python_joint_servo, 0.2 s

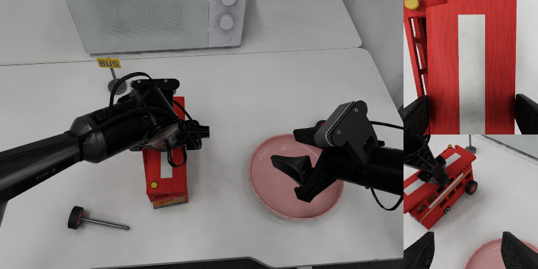R joints -20 59 -32 65 57 -95, 256 -217 228, 57 60 -56, 70 -72 -6, 61. L joints -52 118 -92 20 56 -57, 343 -8 137, 37 0 -93, -3 -100 -1, 76. Camera 0 -54 693, 53 -4 -85, -7 -100 0
right.servo_j([-0.343, 1.032, -0.557, 1.126, 0.997, -1.653])
right.gripper.move(0.061)
left.servo_j([-0.914, 2.053, -1.609, 0.349, 0.981, -0.992])
left.gripper.move(0.076)

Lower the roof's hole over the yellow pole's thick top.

right.gripper.move(0.060)
left.servo_j([-0.914, 2.072, -1.611, 0.354, 0.977, -0.997])
left.gripper.move(0.072)
